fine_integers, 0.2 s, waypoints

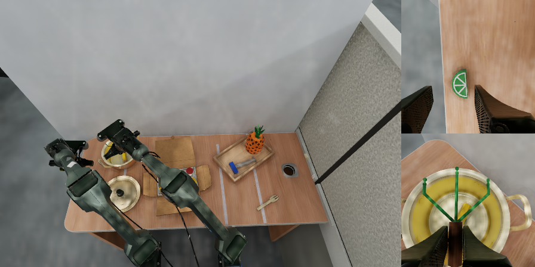R 407 294 126, 35 36 -87, 72 -70 0, 14. L 339 492 60, 10 11 -99, 2 -99 -11, 45. Camera -122 -37 1001, 56 -2 -83, -3 -100 0
40719,29425,12593,-26306,-11127,-7069,1376,33907,49246,6036,-30275,-263,-1491,4500

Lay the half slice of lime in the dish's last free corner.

40715,29424,12590,-26300,-11156,-7070,926,34030,49579,6463,-30309,-230,-1483,4632
